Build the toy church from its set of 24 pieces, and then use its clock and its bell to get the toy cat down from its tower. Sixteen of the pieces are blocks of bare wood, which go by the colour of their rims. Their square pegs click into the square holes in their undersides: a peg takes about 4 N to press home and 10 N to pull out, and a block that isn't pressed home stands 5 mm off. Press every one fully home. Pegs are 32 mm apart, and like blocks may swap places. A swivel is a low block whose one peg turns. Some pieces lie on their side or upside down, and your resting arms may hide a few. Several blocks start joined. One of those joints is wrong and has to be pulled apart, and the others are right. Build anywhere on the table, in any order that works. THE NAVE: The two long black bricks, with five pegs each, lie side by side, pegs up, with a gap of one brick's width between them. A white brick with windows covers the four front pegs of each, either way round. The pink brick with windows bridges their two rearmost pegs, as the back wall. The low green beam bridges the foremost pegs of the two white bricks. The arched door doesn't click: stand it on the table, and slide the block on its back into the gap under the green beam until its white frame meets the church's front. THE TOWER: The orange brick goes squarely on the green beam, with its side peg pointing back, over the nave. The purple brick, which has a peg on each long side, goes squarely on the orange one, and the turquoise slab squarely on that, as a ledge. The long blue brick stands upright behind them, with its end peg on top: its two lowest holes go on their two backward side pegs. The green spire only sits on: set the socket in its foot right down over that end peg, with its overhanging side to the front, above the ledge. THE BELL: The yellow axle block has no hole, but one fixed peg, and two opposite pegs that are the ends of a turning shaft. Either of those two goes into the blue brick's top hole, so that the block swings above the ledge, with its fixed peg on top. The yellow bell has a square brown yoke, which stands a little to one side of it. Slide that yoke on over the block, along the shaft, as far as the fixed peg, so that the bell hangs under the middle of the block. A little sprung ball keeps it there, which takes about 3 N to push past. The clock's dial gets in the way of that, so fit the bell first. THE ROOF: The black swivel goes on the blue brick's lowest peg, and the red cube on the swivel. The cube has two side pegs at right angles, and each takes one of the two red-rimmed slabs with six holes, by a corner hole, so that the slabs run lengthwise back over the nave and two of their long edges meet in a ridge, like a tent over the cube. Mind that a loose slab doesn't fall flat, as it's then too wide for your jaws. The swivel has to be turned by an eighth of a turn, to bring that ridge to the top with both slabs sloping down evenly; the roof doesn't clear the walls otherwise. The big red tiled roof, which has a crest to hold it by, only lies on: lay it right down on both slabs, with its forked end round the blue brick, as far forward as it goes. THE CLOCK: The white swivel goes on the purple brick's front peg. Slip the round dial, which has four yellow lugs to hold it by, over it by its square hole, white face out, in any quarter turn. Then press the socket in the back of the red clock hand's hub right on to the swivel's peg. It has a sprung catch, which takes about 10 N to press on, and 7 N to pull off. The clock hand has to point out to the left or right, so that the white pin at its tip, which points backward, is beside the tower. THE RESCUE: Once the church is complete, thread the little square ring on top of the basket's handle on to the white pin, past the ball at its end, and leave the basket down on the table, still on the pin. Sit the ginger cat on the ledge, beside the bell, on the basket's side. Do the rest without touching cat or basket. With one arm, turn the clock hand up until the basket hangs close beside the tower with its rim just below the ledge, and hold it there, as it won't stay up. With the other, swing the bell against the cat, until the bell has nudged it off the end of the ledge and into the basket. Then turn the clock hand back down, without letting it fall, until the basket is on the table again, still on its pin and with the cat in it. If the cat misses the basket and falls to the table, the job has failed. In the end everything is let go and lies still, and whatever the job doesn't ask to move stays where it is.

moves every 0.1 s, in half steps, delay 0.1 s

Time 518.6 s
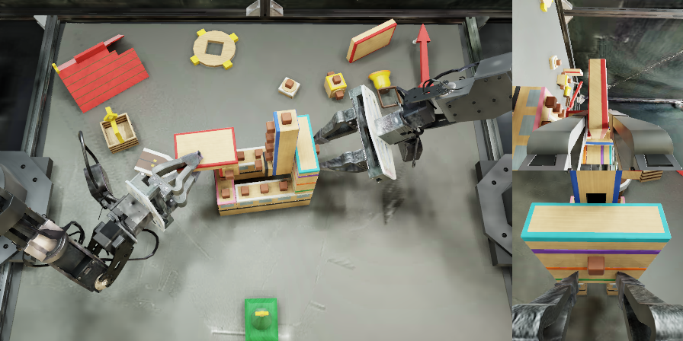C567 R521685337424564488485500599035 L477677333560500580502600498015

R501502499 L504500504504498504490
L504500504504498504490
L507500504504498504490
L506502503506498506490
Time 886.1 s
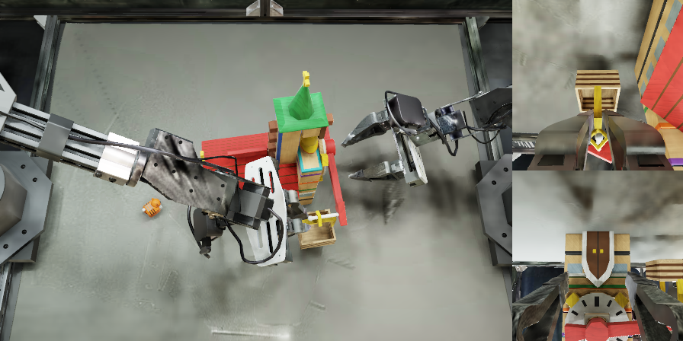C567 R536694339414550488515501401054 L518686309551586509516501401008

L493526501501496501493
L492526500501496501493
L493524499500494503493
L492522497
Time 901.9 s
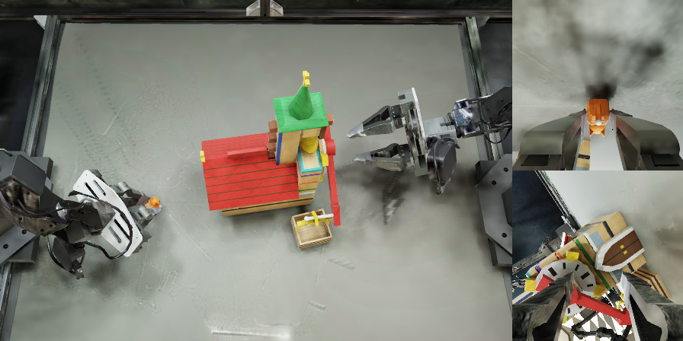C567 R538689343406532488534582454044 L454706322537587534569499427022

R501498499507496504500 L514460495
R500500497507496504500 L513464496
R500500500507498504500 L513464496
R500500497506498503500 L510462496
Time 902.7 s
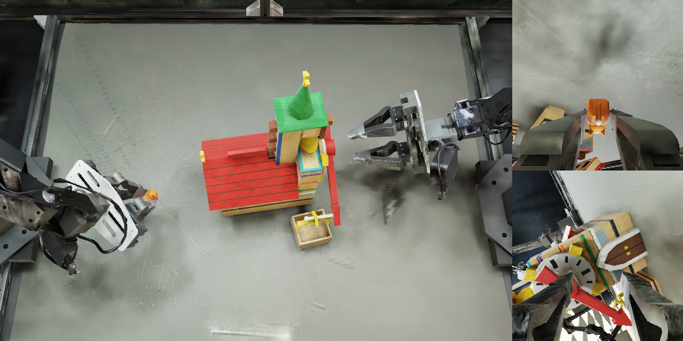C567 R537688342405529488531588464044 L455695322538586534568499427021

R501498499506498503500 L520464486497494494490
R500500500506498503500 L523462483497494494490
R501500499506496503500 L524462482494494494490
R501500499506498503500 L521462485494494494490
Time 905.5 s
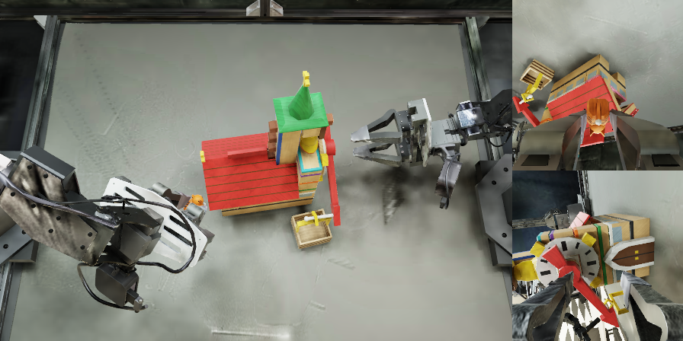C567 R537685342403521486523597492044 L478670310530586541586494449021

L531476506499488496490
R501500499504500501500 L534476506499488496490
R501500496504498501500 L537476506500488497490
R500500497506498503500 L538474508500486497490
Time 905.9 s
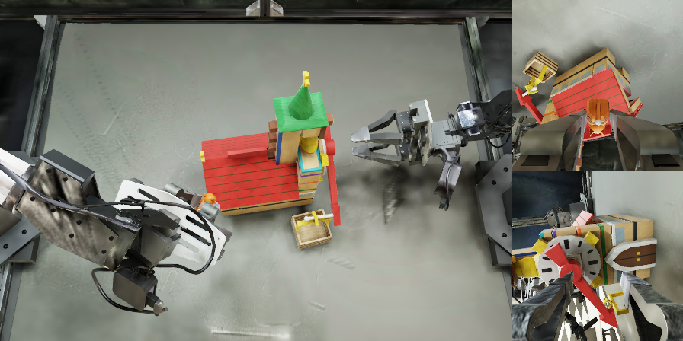C567 R537685341403520486521598496044 L483668310528586543588495453021

R500498497507498504500 L538472508500486497490
R500498497506498503500 L538474508499486496490
R500500497503498503500 L534476509499488496490
R500500497504498501500 L532476510499486496490
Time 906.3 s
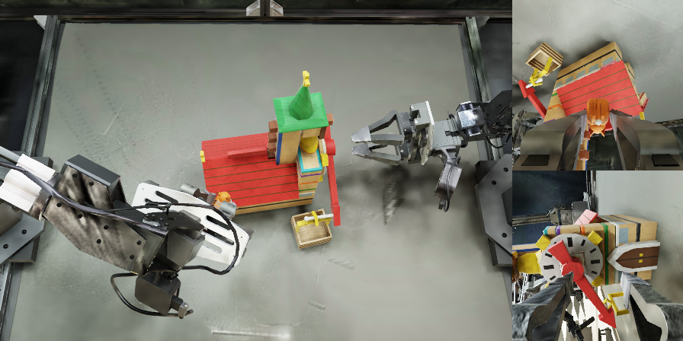C567 R537684341403519486519598500044 L488666310524586545591496458021

R500498497506498503500 L537476509499484496490
R500498497507498504500 L539474509499484496490
R500498497507498504500 L539476512500484497490
R499500496506498503500 L539474512499484496490
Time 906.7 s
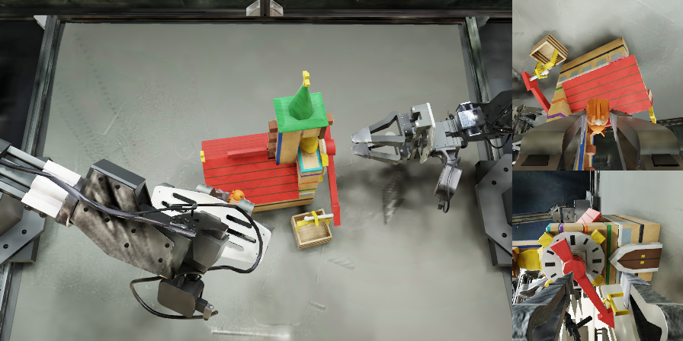C567 R537684341403517485517599504044 L493664310521586547593497464021

L530476510499488496490
R500498497503500503500 L528478512499486496490
R499498496506498503500 L534476512499484496490
R500498494507498504500 L538476513500482497490
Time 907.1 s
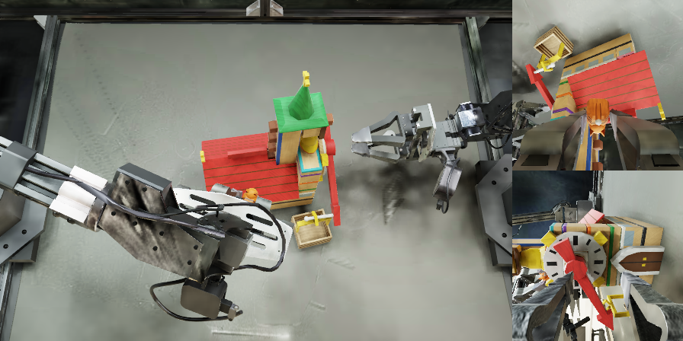C567 R537683341402516486515599508044 L497663310517585549595498470021

R499498493507498504500 L539476515497480497490
R499500493506498503500 L530478513497484497490
R499500493506496503500 L530478516499484496490
R497500491507496504500 L532480513499482496490
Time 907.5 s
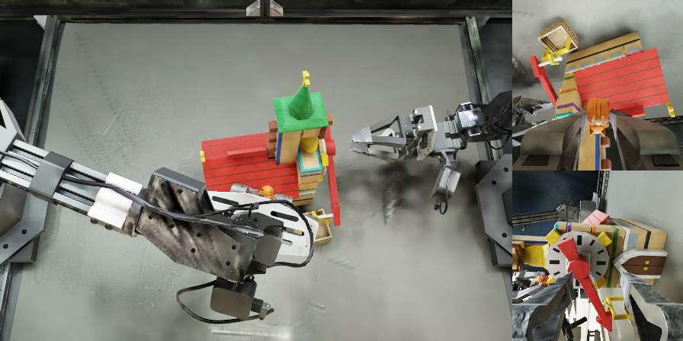C567 R537682341402514486512598512044 L503662311512586550598500478021

R496496493508496506500 L537480517497478497490
R497496494507498504500 L531480517497482497490
R497496494508498506500 L529484522497482497490
R496496493511496506500 L531484523499482496490
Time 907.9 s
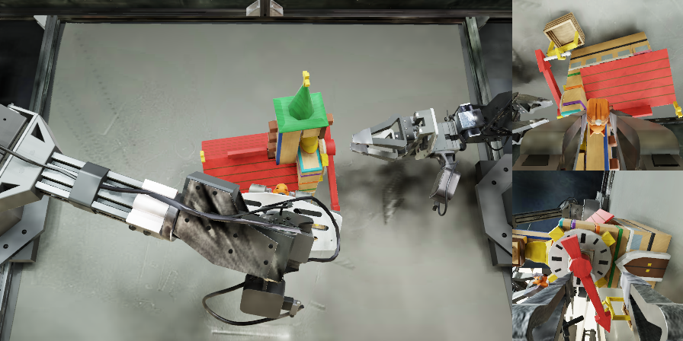C567 R536682341402512486509598518044 L508662312505586551599501487021

R496496493511496506500 L532486527499482496490
R496498493507496504500 L524482524499486496490
R496496493507498504500 L521482527497490494490
R494496494507498504500 L519482529497494494490
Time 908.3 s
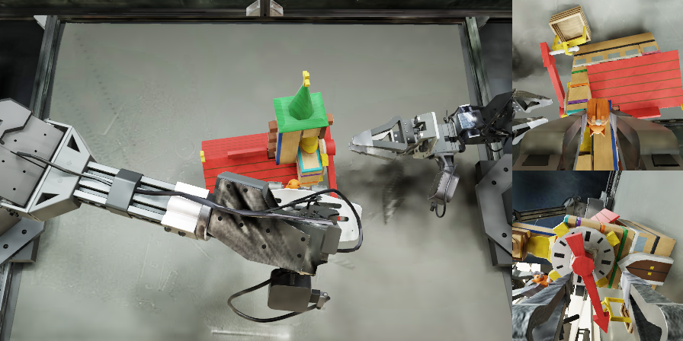C567 R536681340402510486506597524044 L512664314500586551600502496021

R494496494508496506500 L519482529497496494490
R496496493508496506500 L517480528497496494490
R496496496504498504500 L512478524497496494490
R496496496504498504500 L511478523500496494490
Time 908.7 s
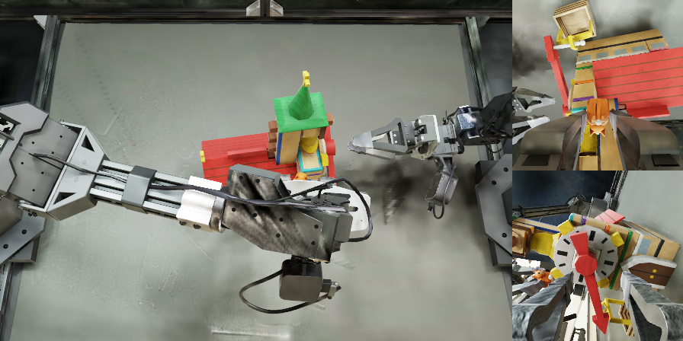C567 R536681340401508485504596528044 L514665317499586551600503497021

R493496496506498503500 L512480521500498494490
R494498497507498504500 L512478524499498493490
R494498497507498504500 L512478524499498493490
R494494497506498506500 L514476526499498493490
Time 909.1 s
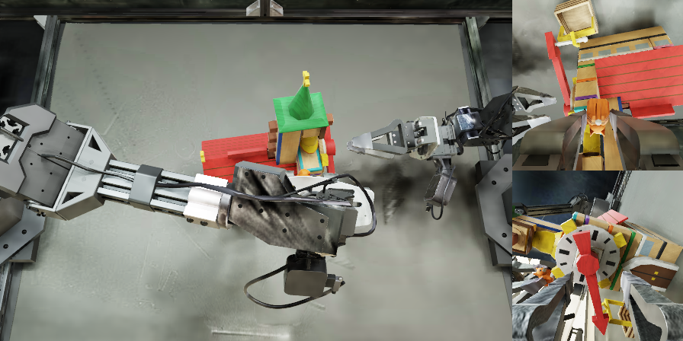C567 R535680340401507485502595531044 L515665319499586551600503497021

R494496497504498504500 L511480523499498493490
R494496497506498503500 L510478521499498493490
R494496497507498504500 L508478523500498494490
R493496496508498506500 L508482523
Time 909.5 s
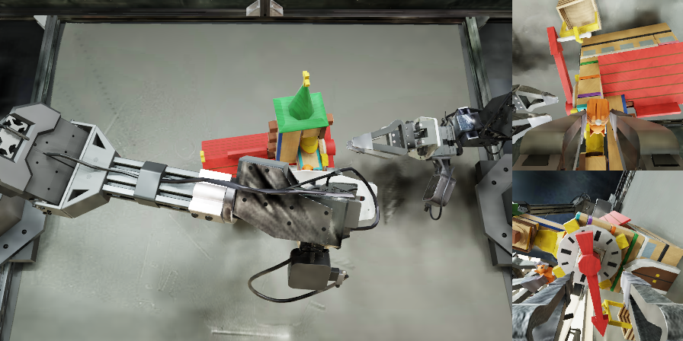C567 R535680339401506485500594534044 L517666321499586551600503497021

R492494497510498507500 L508480523499498493490
R493494496510496507500 L510480524499498493490
R494494497507498504500 L507478521499498493490
R492494497507498504500 L504482518
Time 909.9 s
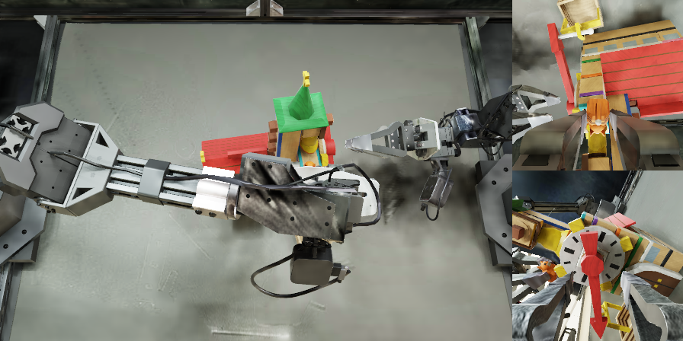C567 R535679339401503485497592538044 L517666322499586551600503497021

R492494497508498506500 L505482520500498494490
R493494496510498507500 L505484520
R493494496510498507500 L504484521
R494496497507498504500 L503482520500498494490
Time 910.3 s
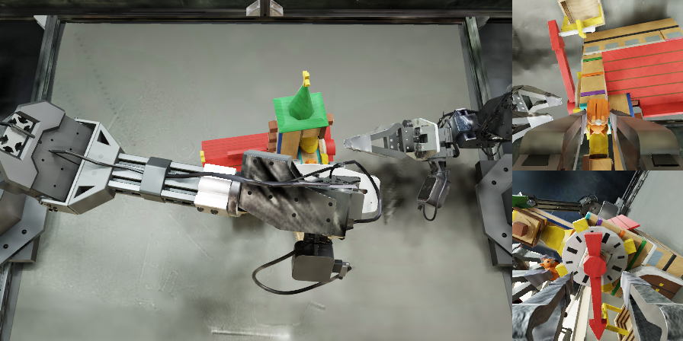C567 R534678339401502485495590543044 L518667323499586551600502498021

R496496496 L501482516
R497498497 L500478514
L503476514497498494490
R496498499 L503476514497498494490
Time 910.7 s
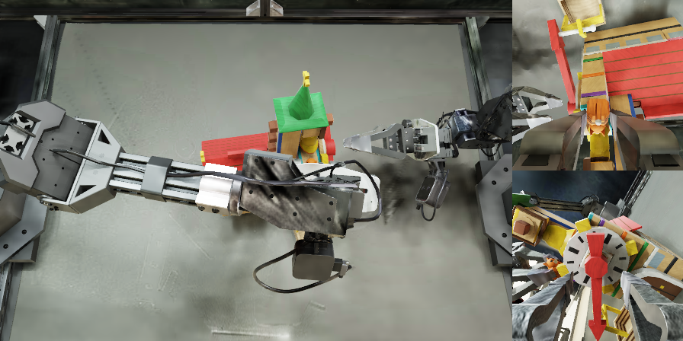C567 R534678339401501485494590544044 L518668324499586551600503497021

R496498499 L501476513499498493490
R496498499 L500478514
L500482506
L500490497
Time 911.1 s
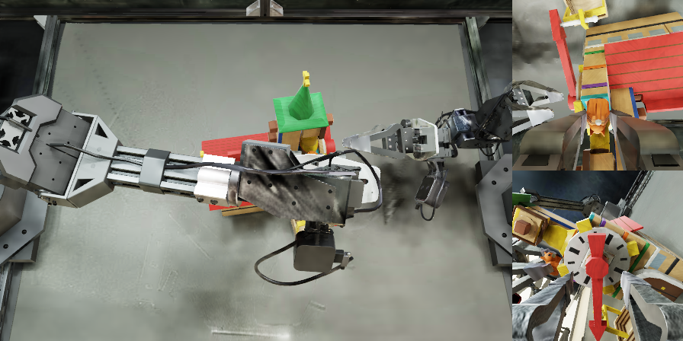C567 R534678339401501484493589544044 L518666326500586550600501498021

L500496497
L500496494
L500498494
L501500496
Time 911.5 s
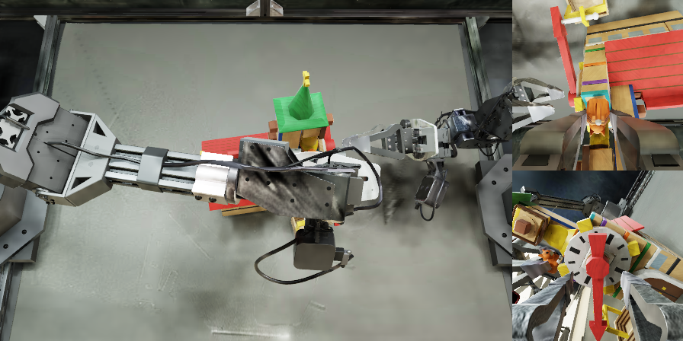C567 R533678339401500484493589545044 L518665326501586550600500498021

L500500494
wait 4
L500502500
L500506503
L500508503
L500508506
L500506506
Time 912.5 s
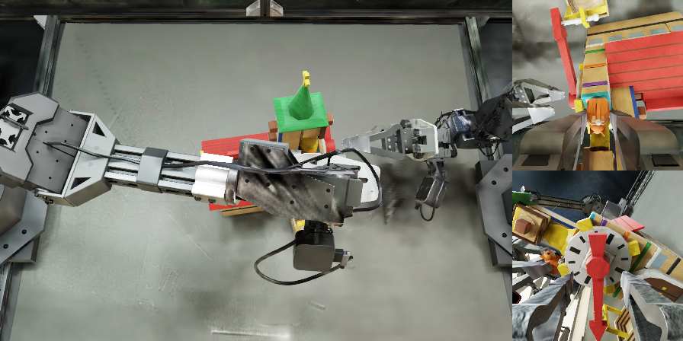C567 R533678338401500484493589545044 L518666326501586551600500498021

L500508508
L499506507
L499502507
L500500506
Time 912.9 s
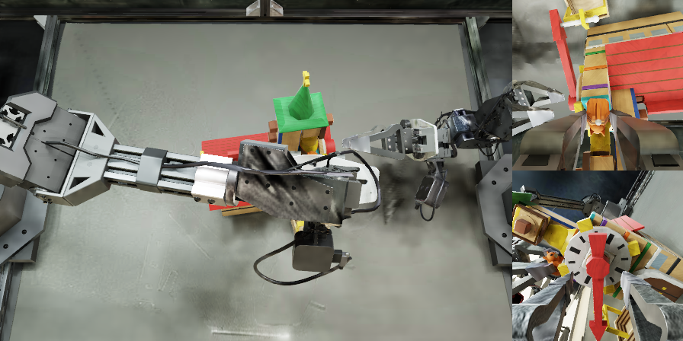C567 R533678338401500484493589545044 L518667326501586551600500497021

L500500506
L500502506
L501498504
L499500507
L501500504
L499500504
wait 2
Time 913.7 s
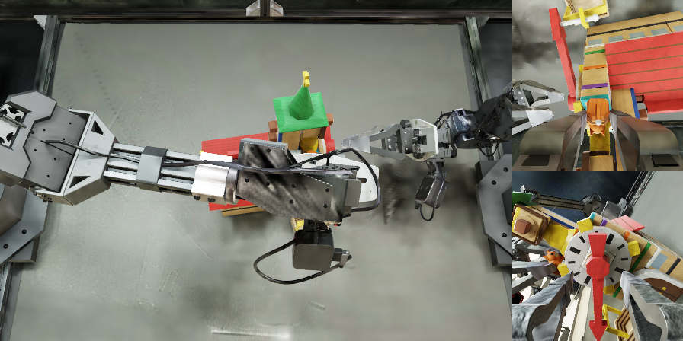C567 R533678339401500484493589545044 L518667327501586551600500498021

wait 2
L500504500
L501502501
L501504501
L501506501
L500508500
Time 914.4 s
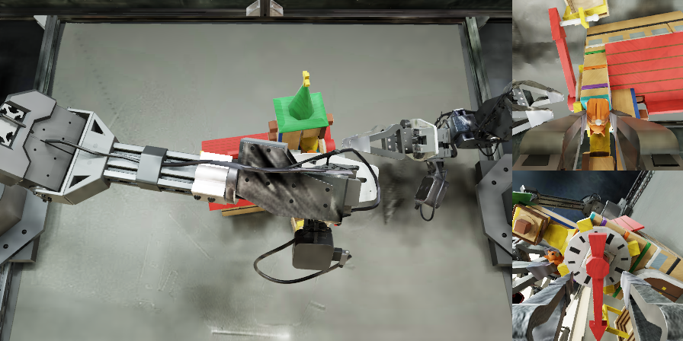C567 R533678339401500484493589545044 L518667327501586551600500498021

L500506503
L500506500
L500506500
L500504500
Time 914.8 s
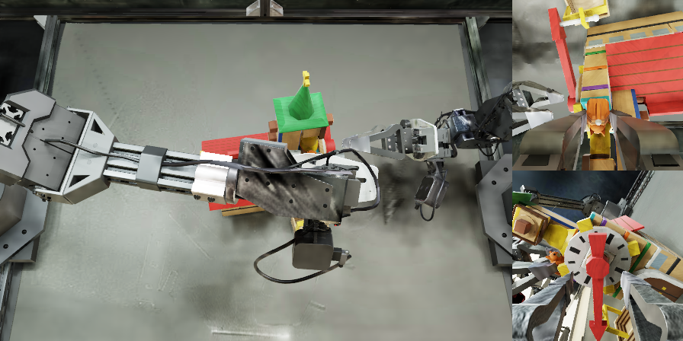C567 R533678339401500484493589545044 L519668327502586551600500498021

L500506500
L500506500
L500504503
L500504503
hold
L499506501
L500504503
hold
L501504501
L501504501
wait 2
L500504500500500503514
L501502501501500501514
L500502500500500500511
L501496496
L501498493
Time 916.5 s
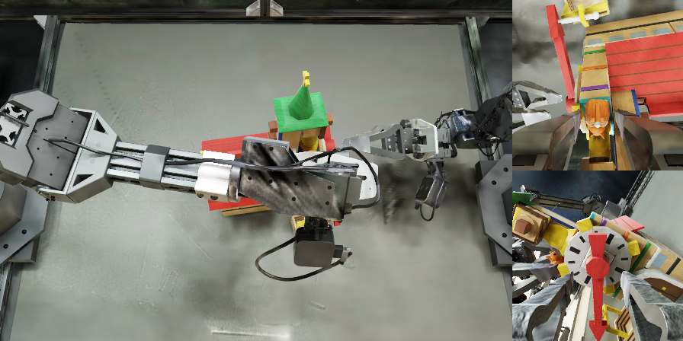C567 R533678339401500484493589545044 L518669328500586551600500499034

L500496492
L500496494
L502488484
L504482479
L505486476
L503484475
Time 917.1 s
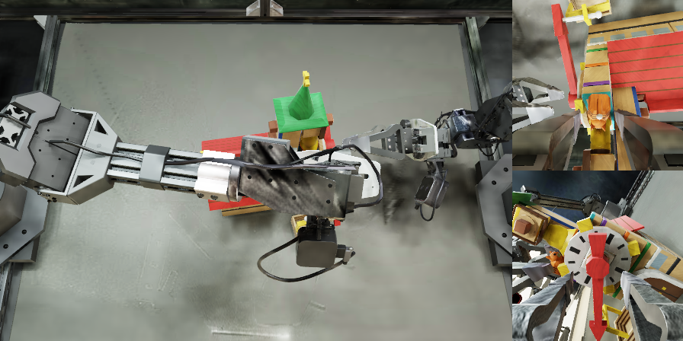C567 R533678339401500484493589545044 L519666327501586550600499500034

L502480479
L500474477
L499478479
L495478480497500500500
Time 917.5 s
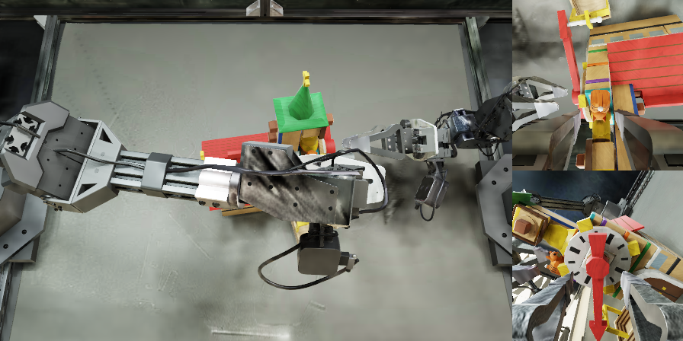C567 R533678339401500484493589545044 L519662324501587550600499500034

L492476486493498499500
L489476486490498498500
L487472487489496497500
L490468490492496494500
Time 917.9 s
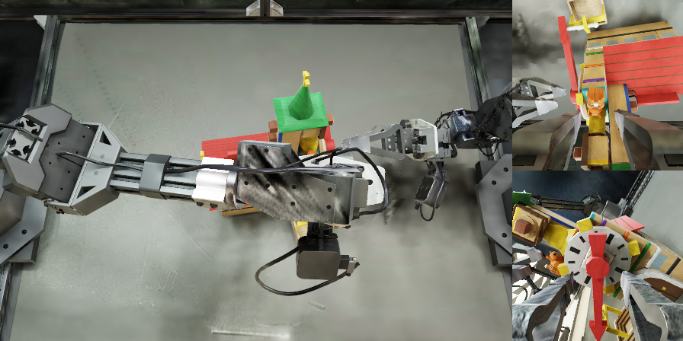C567 R533678339401500484493589545044 L518660322500588547600500501034

L486462494490496493500
L483458494489494491500
L480456494487492493500
L479460496487492496500
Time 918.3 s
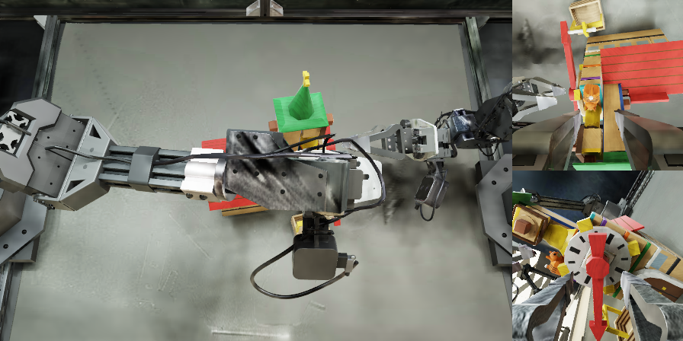C567 R533678339401500484493589545044 L516655320502591542600497503034

L477460500486492494500
L484464501490492493500
L483466503490492493500
L480470500490492496500
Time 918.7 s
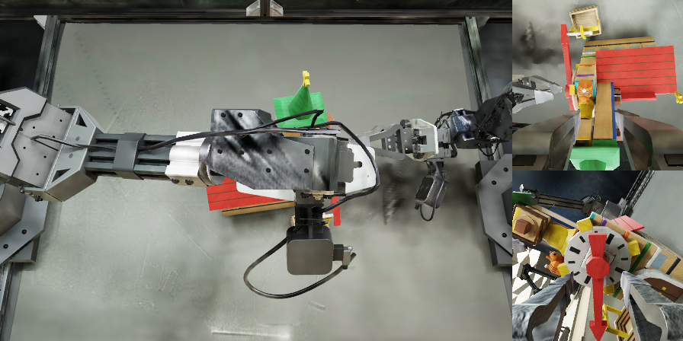C567 R533678339401500484493589545044 L513650318502593536600495507034

L477466500487492496500
L476464501487492496500
L477468500487492496500
L477468500489494497500
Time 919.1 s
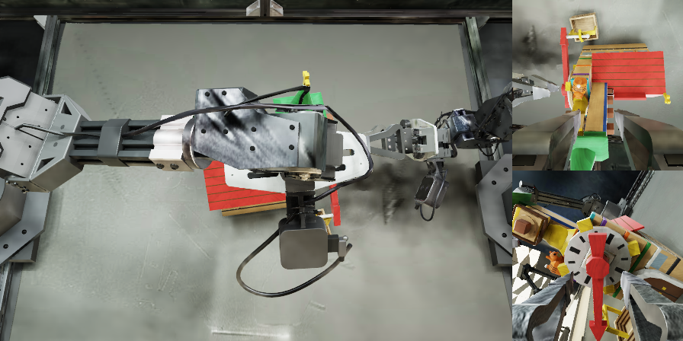C567 R533678339401500484493589545044 L510645317503595530599493510034

R499500499 L477470500489494497500
R496502499 L475470500489492497500
R493502499 L475468500489492497500
R489500497 L475472500489492497500
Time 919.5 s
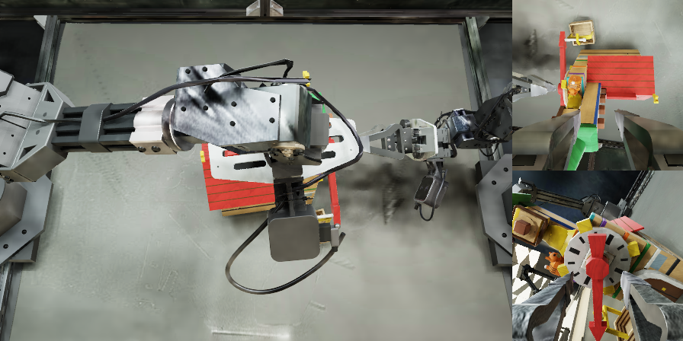C567 R533678339401500484493589545044 L507641316505597524599492514034

R489500497 L475470500489492497500
R489502497 L475470497487494498500
R492502497 L480478500490496498500
R492502497 L480478503490494498500
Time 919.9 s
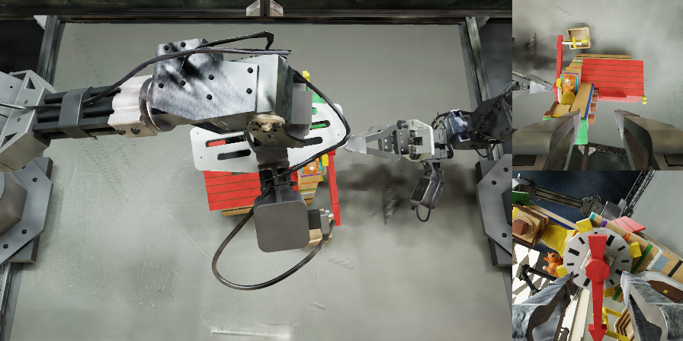C567 R532678338401500484493589545044 L503636315505598517598492517034

R493500499 L479476501489492497500
R492502497 L476474501487490498500
R493500499 L473474501484490498500
R492500497 L473474501486490500500
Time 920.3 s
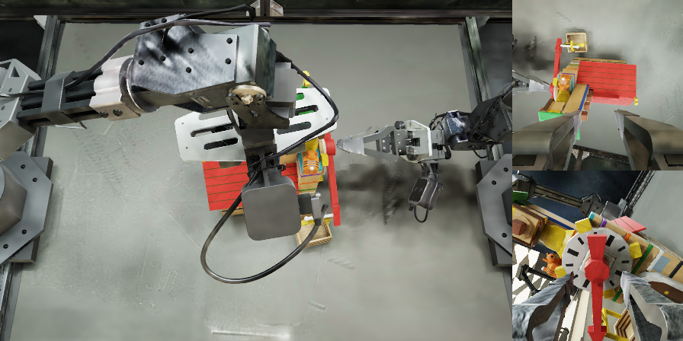C567 R531678338401501484493589545044 L500632315506599511597492521034

R490502498 L473474504484486498472
R487500498 L473476507483484500472
R487500498 L474476511480482500485
R490500498 L479484510484486501500
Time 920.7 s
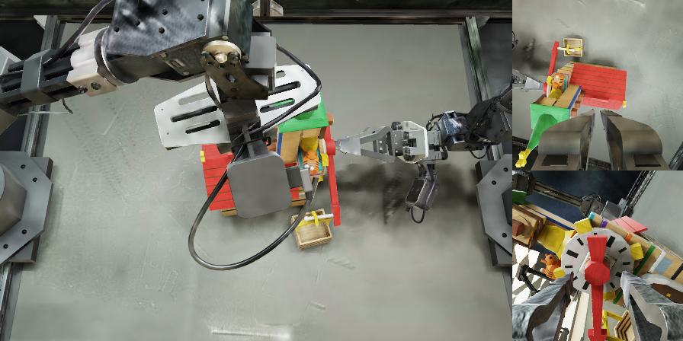C567 R530678338401501484493589545044 L496628315507600502595493530003

R490500498 L483490517482482501500
R487500498 L483496522479476504500
R487500498 L488498522482478504500
R487500498 L495504524483478505500
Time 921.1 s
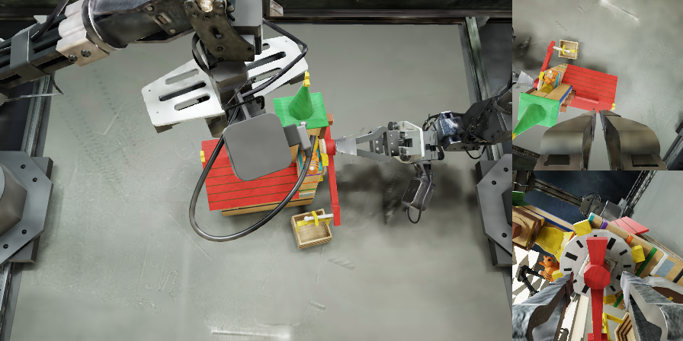C567 R528678338401501484493589545044 L493626318506600492591498541002

R487500498 L497508525483478505500
R487500498 L498512527482476507500
R490500498 L501514533482474507500
R494500497 L501514533482474507500
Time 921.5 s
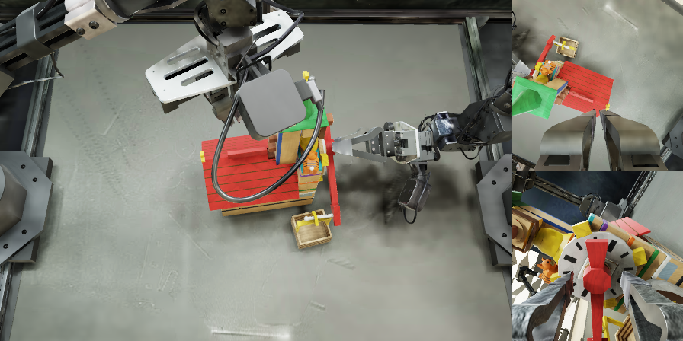C567 R526678337401501484493589545044 L492626322505598483585504553002

L501514530482476507500
L502516531482474507500
L502514531480474508500
L502516531480476508500
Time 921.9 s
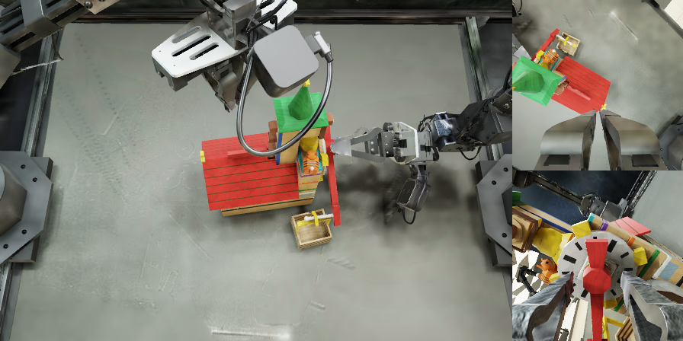C567 R526678337401501484493589545044 L492627328506596474575512565002

L502516531480476508500
L502516531480474508500
L502516531481476510500
L502516531480476508500
